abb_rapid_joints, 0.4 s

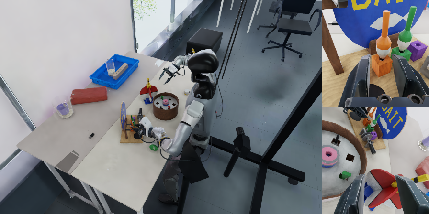R joints -72 -102 84 -10 51 -30 41, 269 -139 184, 36 79 -50, 86 -6 51, 35. L joints -20 64 -63 -13 -56 -27 41, 320 167 57, 98 -8 -20, -8 -100 1, 24. Camera -102 813 966, 26 -66 -70, -93 -38 1
T_ROB_R: MoveAbsJ [-72.3,-102.4,83.6,-9.9,50.7,-30.4,41.3], vmax, fine, tool0;
T_ROB_R: g_MoveTo 35.1;
T_ROB_L: MoveAbsJ [-20.3,63.9,-63.2,-12.5,-55.5,-27.2,40.7], vmax, fine, tool0;
T_ROB_L: g_MoveTo 24.3;

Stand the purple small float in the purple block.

T_ROB_R: MoveAbsJ [-72.3,-102.6,83.7,-10.0,50.9,-30.3,41.3], vmax, fine, tool0;
T_ROB_R: g_MoveTo 35.7;
T_ROB_L: MoveAbsJ [-19.7,79.3,-64.9,-30.4,-54.7,-20.9,39.9], vmax, fine, tool0;
T_ROB_L: g_MoveTo 24.4;
